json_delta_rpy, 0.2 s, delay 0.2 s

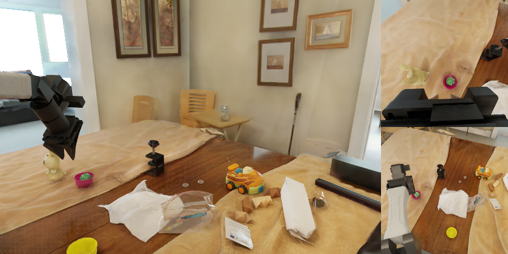R 392 346 124, 42 38 -82, 66 -75 -1, 32. Camera 202 -449 424, 63 72 -28, 75 -66 0

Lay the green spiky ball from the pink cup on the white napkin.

{"arm": {"position": {"x": 4.5, "y": -1.5, "z": -3.3}, "rotation": {"roll": -0.6, "pitch": 1.1, "yaw": -0.5}, "grip": 0.44}}
